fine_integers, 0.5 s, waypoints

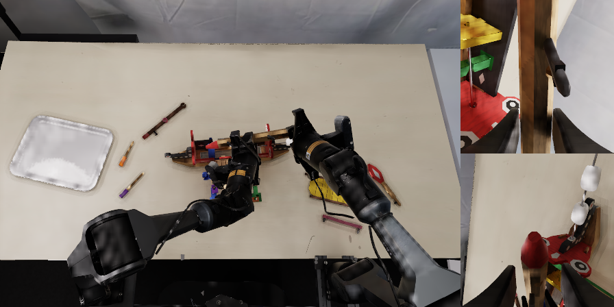R 317 -165 205, 60 19 -77, -71 -30 -63, 35. L 330 -64 146, 87 -21 -44, 49 36 79, 23. Camera 7 2 933, 34 -2 -94, 0 -100 2
31712,-16466,20545,-21054,14259,-5618,3476,32963,-6383,14626,12673,16350,5338,2320

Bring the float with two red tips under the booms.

33303,-15868,18951,-20945,14186,-5662,3604,32961,-6377,14618,12664,16365,5332,0
